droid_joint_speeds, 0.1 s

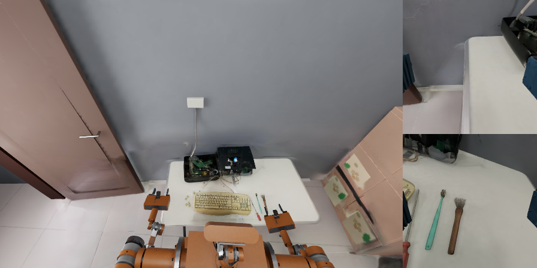R joints 69 -69 -85 -119 12 30 -10, 381 -390 168, 93 0 -38, 13 -94 32, 88. L joints -66 -88 102 -128 23 38 -19, 470 403 179, 93 3 -37, 2 -100 -2, 88. Camera -105 76 1374, 70 3 -71, 5 -100 0

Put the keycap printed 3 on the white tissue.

[0.35, -0.10, -0.20, -0.18, -0.18, 0.97, -0.35, 0.20, -0.14, -0.25, 0.33, -0.13, 0.23, 0.78, 0.04, 0.20]
